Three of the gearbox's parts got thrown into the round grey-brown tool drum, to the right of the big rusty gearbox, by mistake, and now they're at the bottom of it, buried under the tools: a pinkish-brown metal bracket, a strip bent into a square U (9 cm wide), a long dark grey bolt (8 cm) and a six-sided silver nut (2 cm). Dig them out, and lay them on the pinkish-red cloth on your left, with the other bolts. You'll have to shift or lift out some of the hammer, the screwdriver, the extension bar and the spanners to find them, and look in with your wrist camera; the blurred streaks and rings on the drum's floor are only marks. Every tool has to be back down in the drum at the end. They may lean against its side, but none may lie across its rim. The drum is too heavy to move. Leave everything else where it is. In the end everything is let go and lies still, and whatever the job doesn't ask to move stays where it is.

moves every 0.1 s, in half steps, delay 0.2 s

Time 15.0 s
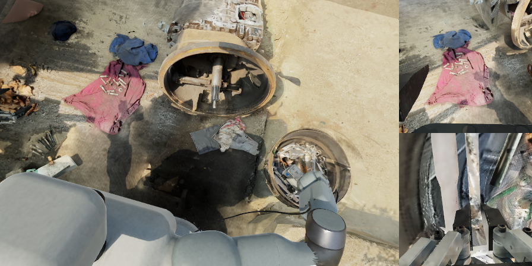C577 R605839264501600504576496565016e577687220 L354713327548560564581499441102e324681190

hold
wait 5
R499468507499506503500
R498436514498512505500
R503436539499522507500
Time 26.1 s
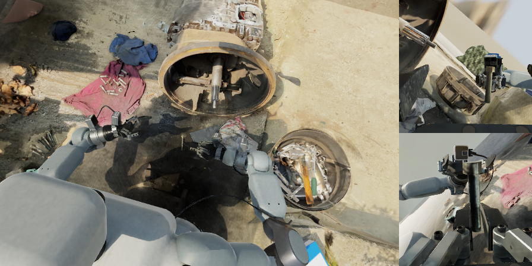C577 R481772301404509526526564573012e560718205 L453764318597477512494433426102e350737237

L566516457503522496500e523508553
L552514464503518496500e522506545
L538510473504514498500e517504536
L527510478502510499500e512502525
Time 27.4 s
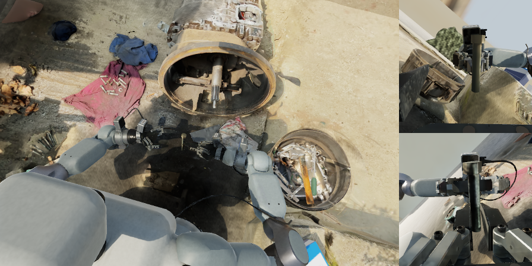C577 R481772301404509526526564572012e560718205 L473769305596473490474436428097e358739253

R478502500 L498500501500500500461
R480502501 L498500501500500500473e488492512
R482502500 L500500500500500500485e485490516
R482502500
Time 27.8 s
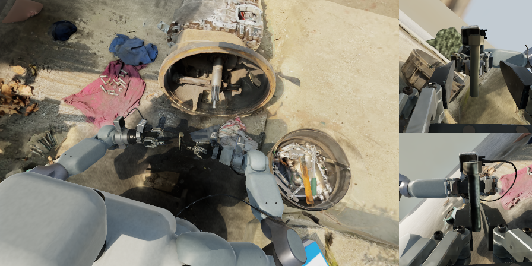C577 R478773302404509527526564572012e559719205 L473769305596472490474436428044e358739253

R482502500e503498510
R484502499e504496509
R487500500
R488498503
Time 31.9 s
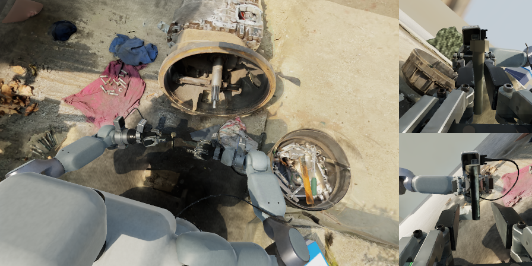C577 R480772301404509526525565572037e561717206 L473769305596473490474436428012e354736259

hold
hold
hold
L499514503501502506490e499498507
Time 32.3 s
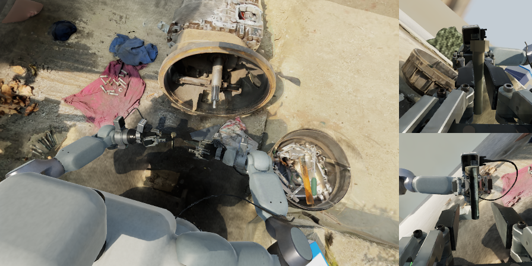C577 R481772301404509526526564572037e562716207 L473769305596473490474436428012e354736259

L496556511501506521490e499492525
L482612527504512545490e495482549
L453664551508516567490e492470571
L406696587514514584490e490460585
L348708623518508598490e486448591
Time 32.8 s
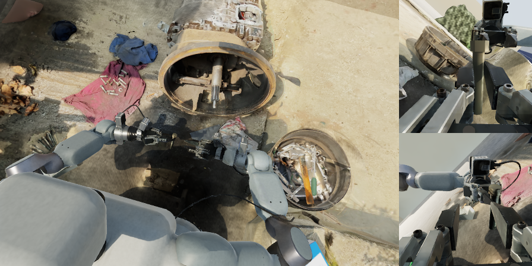C577 R481772301404509526526564572037e562716207 L471785308598495483484433428012e353734266

L283698657521502605490e482438588
L352606604514498562490e490460553
L323580618516494561490e488458548
L244590642519494586490e490446558
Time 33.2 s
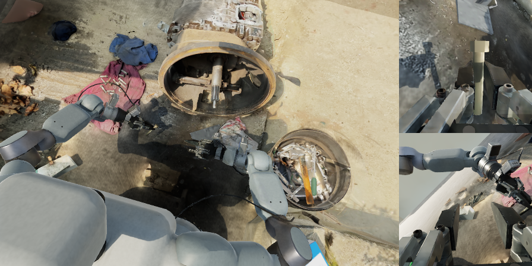C577 R481772301404509526526564572037e562716207 L441822332580558482522444420012e351724282

L300544624516492561490e488456544
L300508615515490555490e488458535
L275506610516492566490e493458537
L256476625520486561490e485450534
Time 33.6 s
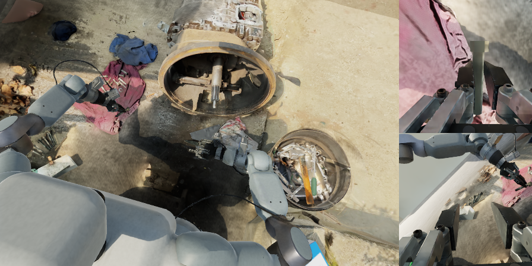C577 R481772301404509526526564572037e562716207 L402835356546589493546469416012e349715291

L342472573512490539490e487468519
L440490522503496516490e496488506
L492500502
L496502497
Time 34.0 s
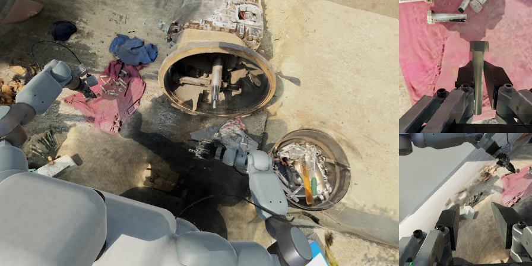C577 R481772301404509526526564572037e562716207 L366832374513599504557495418012e348709296

L496502497
L495502498
L495502498
L496502497
hold
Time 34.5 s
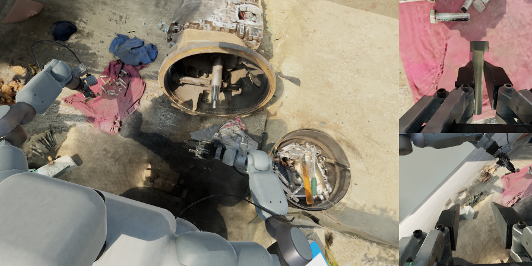C577 R481772301404509526526564572037e562716207 L365832374513599504557496418012e348708297

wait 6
L500512500
L500524500
L502526499
L500526500
L496528502
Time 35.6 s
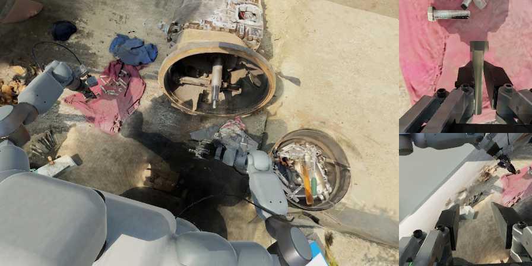C577 R481772301404509526526564572037e562716207 L365835374513599504558496418012e350710297

L499522503
L497512504
L497506504
L500504504
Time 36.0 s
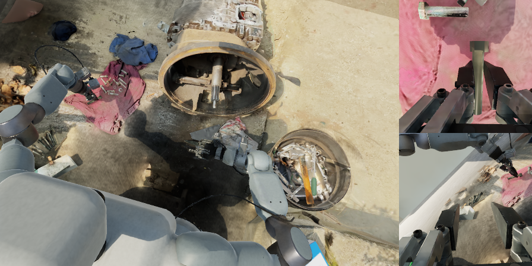C577 R481772301404509526526564572037e562716207 L365840373513599504558496418012e355712299

L504504505
L504502503500502500516
L502500504500502500516
L502498504500502500514
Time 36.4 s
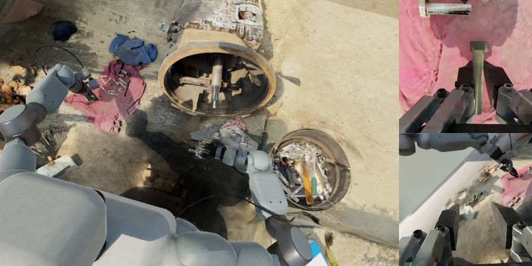C577 R481772301404509526526564572037e562716207 L365841373513599504558496418013e356713299

L504498503502500499505
L504498503
hold
hold
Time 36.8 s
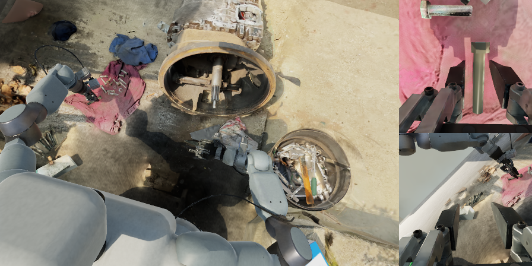C577 R481772301404509526526564572037e562716207 L365841374513599504557496418027e357713299

L501488502500500500506
L503476501500500500506
L501468502
L504470500
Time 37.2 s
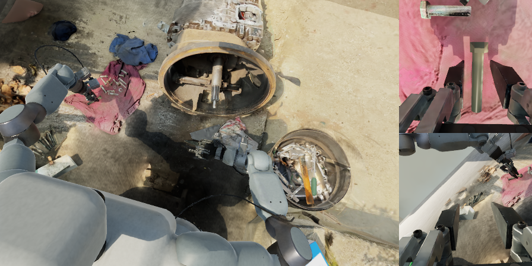C577 R481772301404509526526564572037e562716207 L365840374512599504557496418030e355712299

L506470499
L506482499
L504482500500502500506
L504476498500500500506
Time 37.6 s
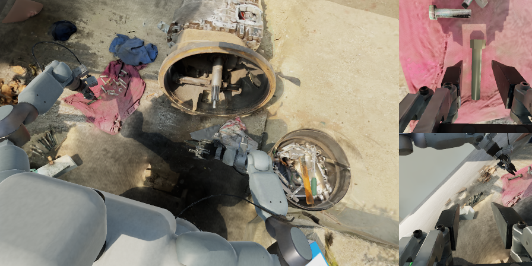C577 R481772301404509526526564572037e562716207 L365834374512599504557496418032e349709297

L498468501500500500505
L501468502
L505468502
L506476504
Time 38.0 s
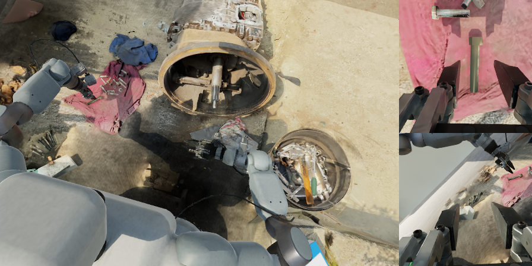C577 R481772301404509526526564572037e562716207 L364830373512599503558496418038e345707296

L504488505
L503496501
hold
hold
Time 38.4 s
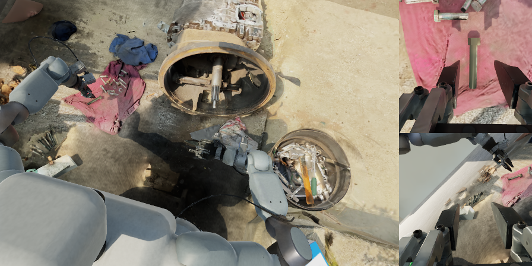C577 R481772301404509526526564572037e562716207 L365826374512599503557496418038e343705295

hold
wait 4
R510504502500500496500e502498499
R541520511503502488500e503496496
R586536527502508477500e504494494
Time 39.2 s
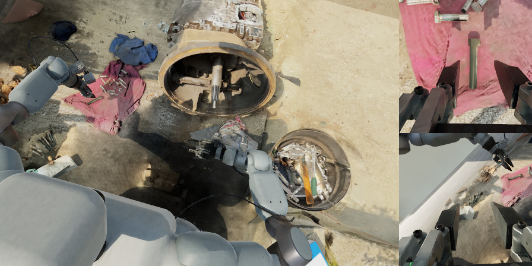C577 R481772301404510526526564572037e562716207 L365826374512599504557496418038e343705295

R635552537501514464500e506492488
R681560540498518454500e507490486
R721562536496522449500e508488485
R755554524491528449500e509486487
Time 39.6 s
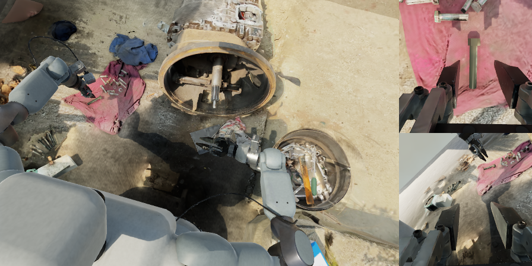C577 R501781306409529531542556571037e563715205 L365826374512599504557496418038e343705295

R781544503487534449500e510486484
R790530476483540450500e509486482
R784516450479544457500e508486480
R766504426477544462500e508486485
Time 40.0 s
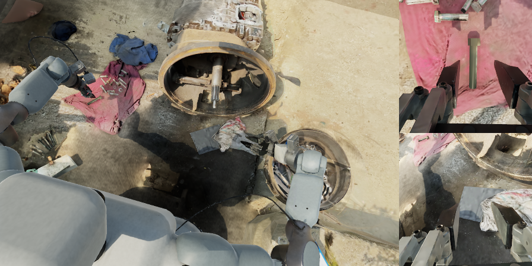C577 R553793309435563542573539556037e564712203 L365826374512599504557496418038e343705295

R738494408478542468500e507486488
R698488403482538476500e507488488
R654490409485532483500e505490491
R609492426489526490500e504492494
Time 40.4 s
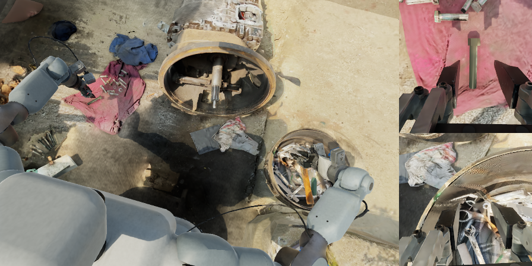C577 R605794294468584544594522527037e566710200 L365826374512599504557496418038e343705295

R562494453494516496500e503494496
R524496480497506499500e501498497
R504498494
hold
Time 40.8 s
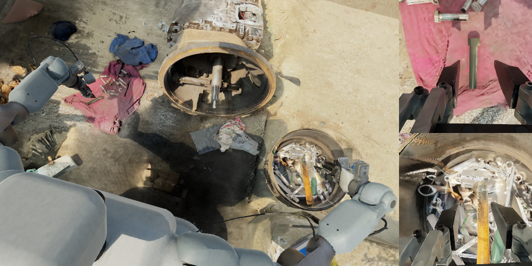C577 R624793281481589542598516511037e566708199 L365826374512599504557496418038e343705295

hold
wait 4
R498528505492502493500
R494558512481502484500
R486574518478500482505
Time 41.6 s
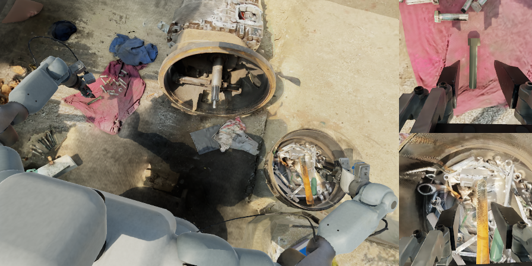C577 R625794281482589541598515510037e566709199 L365826374512599504557496418038e343705295

R489568523480500481505
R493552519484500485500
R491548518487500486500
R498546514487502486500
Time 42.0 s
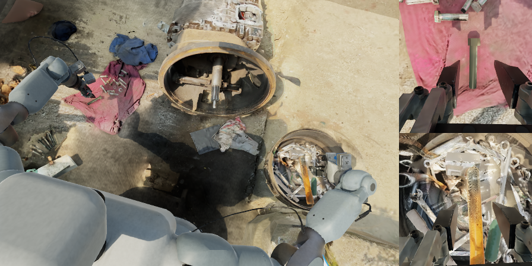C577 R624807283494596527600504507041e563713203 L365826374512599504557496418038e343705295

R491544513488500488500
R496534511489500492500
R499522507493500495500
R501518506495502494500
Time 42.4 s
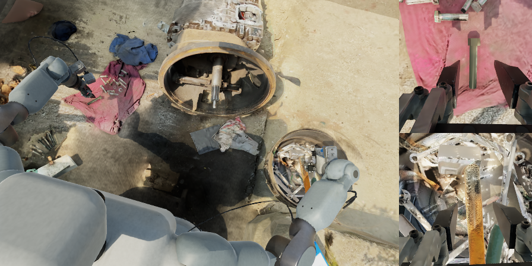C577 R622816285503598518600496506041e561717207 L365826374512599504557496418038e343705295

R501518502495502494500
R495518504496500495500
R500514504496500495500
R502514504496500495500
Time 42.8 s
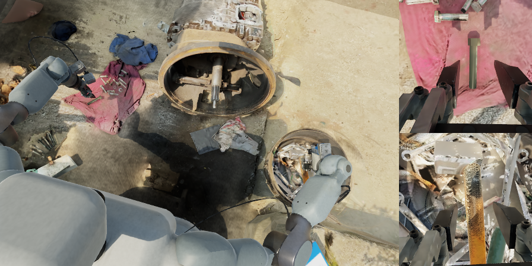C577 R622820286507599514600492506041e560719210 L365826374512599504557496418038e343705295

R500514504496500495500
R499514503496502495500
R501508502e489512514
Re492508511
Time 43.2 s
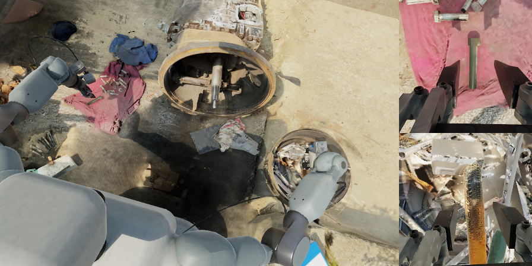C577 R622823286510599511599490506041e559720212 L365826374512599504557496418038e343705295

R500500504
hold
hold
hold
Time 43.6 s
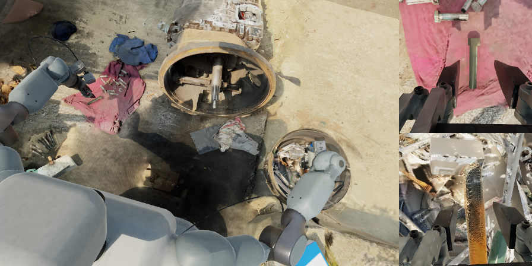C577 R622824286511599510599489505041e557721214 L365826374512599504557496418038e343705295

hold
R502524504500498500500
R503546507
R502556504
R504552500
R505534497
R502522495
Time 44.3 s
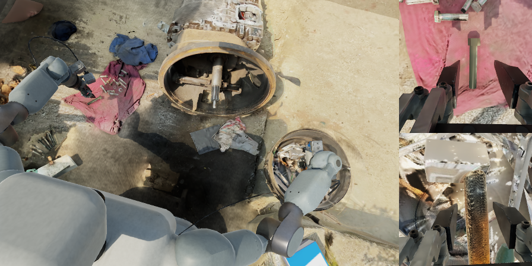C577 R623832289511599511599489507041e556722220 L365826374512599504557496418038e343705295

R505512496
R502508499
R502504499
R502504499
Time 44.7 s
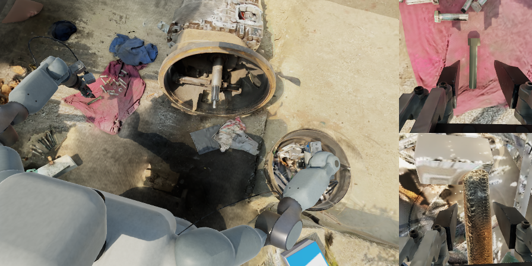C577 R623836288510599511599489506041e555722225 L365826374512599504557496418038e343705295

R502502499500498500460
R500502500498498501460
R501500497498500501470
R499500498500500500474
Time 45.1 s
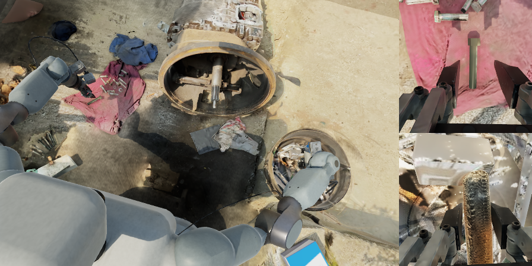C577 R623836289510599511599489506029e555722226 L365826374512599504557496418038e343705295

R499500498500500500474
R499500498500500500473
R497482499
R495464498500498500490
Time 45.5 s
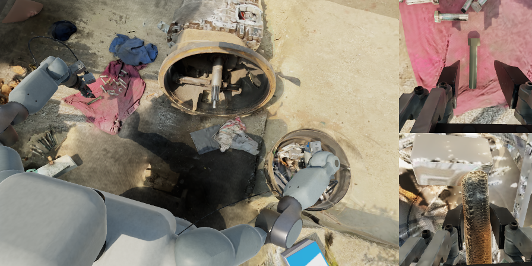C577 R623836289510599511599489507027e555722225 L365826374512599504557496418038e343705295

R491466500502488499490
R486480498501482497490e493510463
R478490495501480497490e488514466
R477492493501480497490
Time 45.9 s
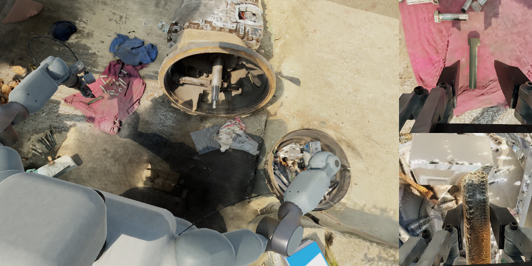C577 R620833288508599511599490511027e555723219 L365826374512599504557496418038e343705295

R476492492499480498490
R477494489499480498490
R480494490501482497490
R484494490499484498490
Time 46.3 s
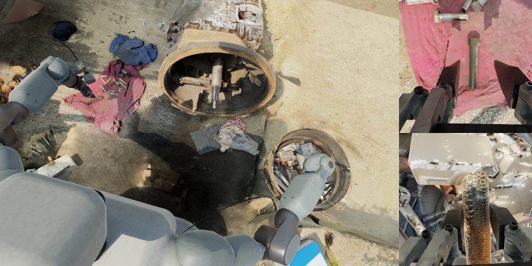C577 R613832287507599512596490525027e554725213 L365826374512599504557496418038e343705295

R489494490499488498490
R494500492499490498490
R497504493499492498490
R497506495499494498490
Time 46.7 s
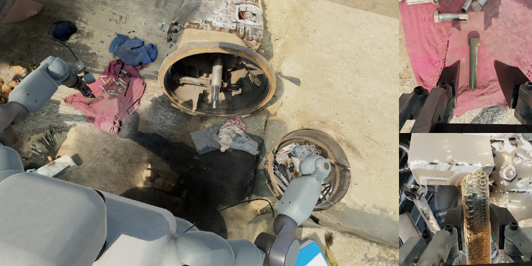C577 R608832286505599513593490535027e553725208 L365826374512599504557496418038e343705295

R499504494e489508496
R502506495e489510501
R503506496
R503508496
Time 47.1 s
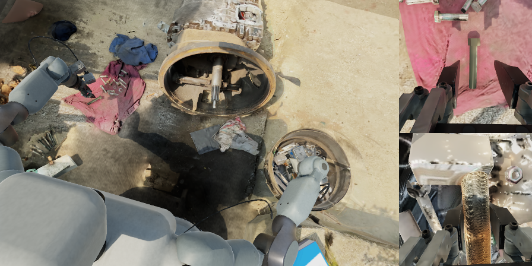C577 R608833285506599513592490538027e553726208 L365826374512599504557496418038e343705295

R503508496
R503504496499500498514
R503502496499500498514
R501502497500498500513
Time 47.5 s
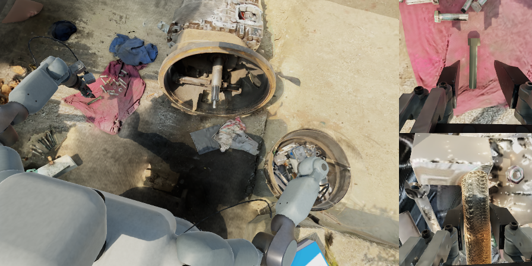C577 R608834285506599513592490538027e552726208 L365826374512599504557496418038e343705295

R503500501500498500505
hold
hold
hold
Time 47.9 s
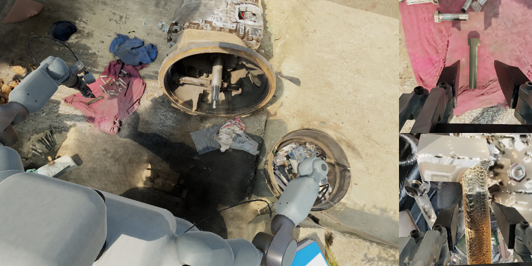C577 R608835284506599513592490538040e552726208 L365826374512599504557496418038e343705295

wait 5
R499474498502508499500
R502450499503514501500
R508452507505522502500
R510466517508530503500
R508482516506534504500
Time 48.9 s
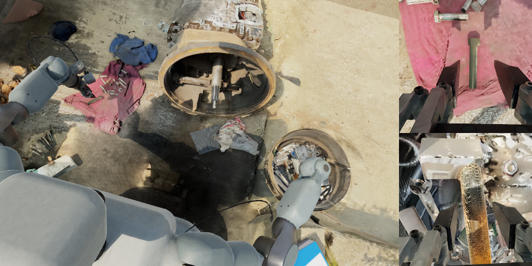C577 R609829284506599513594490531041e552726206 L365826374512599504557496418038e343705295

R510488515506534504500
R511490519509534505500e471526523
R512494516509536505500e436548553
R509496518507536505495
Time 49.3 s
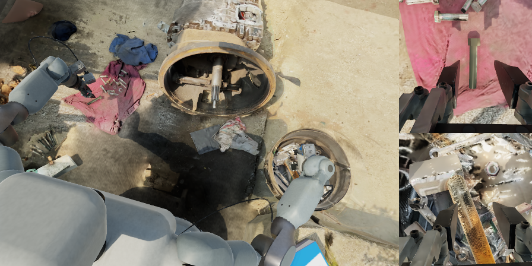C577 R611825287508598516599491508041e549728208 L365826374512599504557496418038e343705295

R504496527510538506495
R510492526512538506495
R507494523511534508500
R505496515507522505500
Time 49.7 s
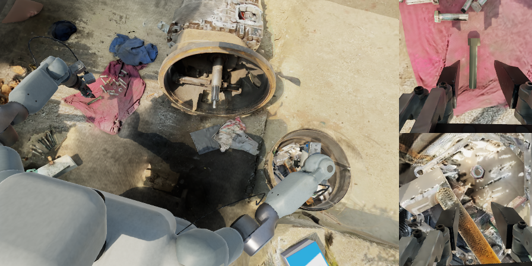C577 R614824289510598517598493483037e536737222 L365826374512599504557496418038e343705295

R503496516506520504500e472496562
R505500511506524504500e468492573
R501498521509524505500
R507498514506522504500
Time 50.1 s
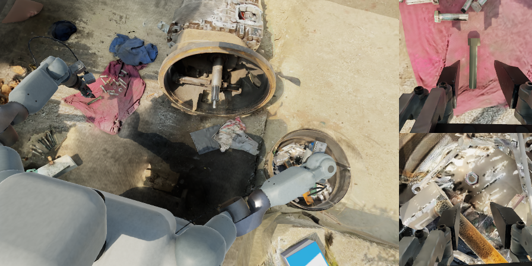C577 R616824291511598518594496467035e528737236 L365826374512599504557496418038e343705295

R506500508504520503500
R501498511504514503500e488486544
R497500508503506501500e492492521
hold
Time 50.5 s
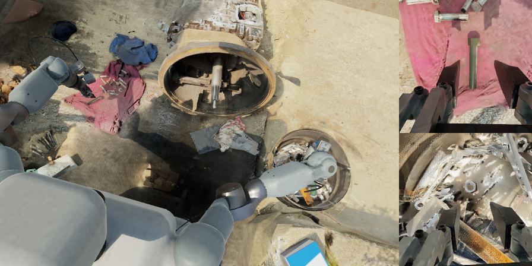C577 R617823293512597520589499454035e525735247 L365826374512599504557496418038e343705295

hold
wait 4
R502526504
R505550506
R499560512
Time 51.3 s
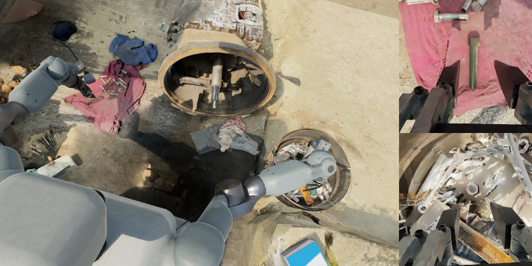C577 R617824294512597521588499452035e524733249 L365826374512599504557496418038e343705295

R498556514e532474520
R498552514e534472519
R496548520
R494536512
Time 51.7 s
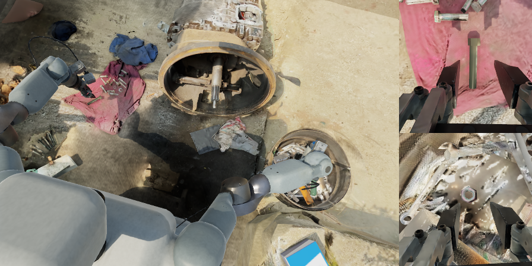C577 R619834295513597520588498452035e529731251 L365826374512599504557496418038e343705295

R493522508
R496512506
R500506504
R500504504
